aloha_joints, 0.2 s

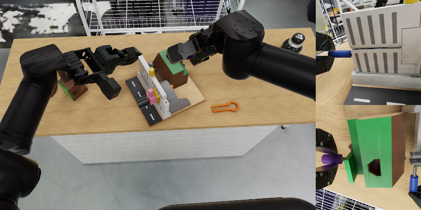R joints -82 -25 95 -75 2 30 52, 663 -88 161, 44 12 -89, 82 34 46, 20. L joints -56 29 -50 -46 -52 -46 -13, 675 96 158, 53 -69 -49, -19 46 -87, 11. Camera 136 55 827, 45 -2 -89, -5 -100 0
[-0.982, 0.500, -0.873, -0.803, -0.913, -0.803, -0.235, 0.11, -1.428, -0.440, 1.665, -1.317, 0.031, 0.527, 0.900, 0.21]

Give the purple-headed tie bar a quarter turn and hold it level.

[-0.982, 0.500, -0.873, -0.803, -0.913, -0.803, -0.235, 0.00, -1.451, -0.303, 1.656, -1.045, 0.033, 0.367, 1.078, 0.00]
